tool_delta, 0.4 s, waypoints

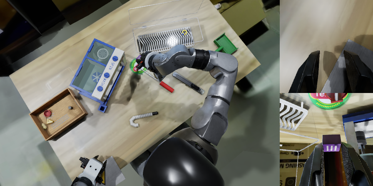R 0 737 254, -47 80 38, -66 -4 -75, 21. L -148 805 -132, 30 79 54, 87 0 -49, 31. Camera 835, 0 99 16, 100 0 0

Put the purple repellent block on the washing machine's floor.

R518580522485486477479 L500500500500500500501
